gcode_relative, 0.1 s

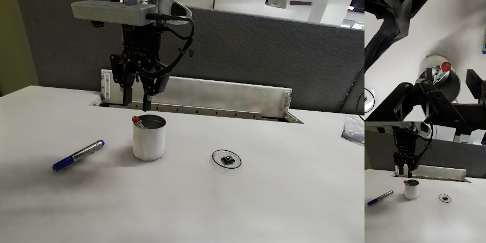R 476 293 156, -9 6 -99, 48 87 0, 49. Camera 100 223 311, 89 -8 -45, -4 -99 11

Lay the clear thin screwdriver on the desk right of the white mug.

G91 G1 X0.4 Y-0.1 Z-2.5 A0.0 B-0.1 C-1.8 S49.5
